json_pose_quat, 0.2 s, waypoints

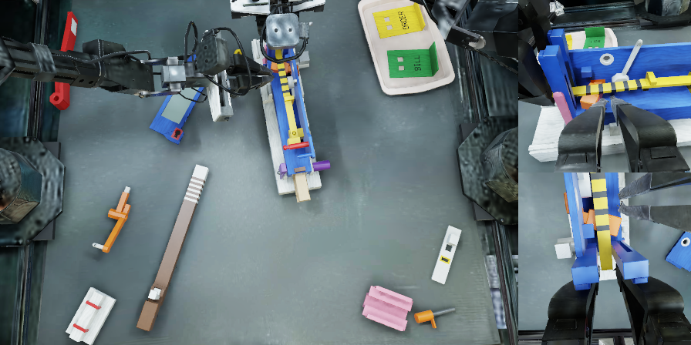R 239 -35 106, -22 0 -97, -5 100 1, 12. L 170 -17 100, 12 -95 -28, -99 -11 -7, 0. Camera -199 8 874, 24 0 -97, -4 -100 -1
{"right": {"position": [0.239, -0.035, 0.106], "rotation": [0.113, 0.024, -0.993, -0.001], "gripper": 0.012}, "left": {"position": [0.170, -0.017, 0.100], "rotation": [0.380, 0.580, -0.550, 0.466], "gripper": 0.000}}

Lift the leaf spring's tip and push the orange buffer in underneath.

{"right": {"position": [0.242, -0.036, 0.106], "rotation": [0.110, 0.020, -0.994, 0.000], "gripper": 0.000}, "left": {"position": [0.172, -0.016, 0.099], "rotation": [0.377, 0.583, -0.548, 0.466]}}
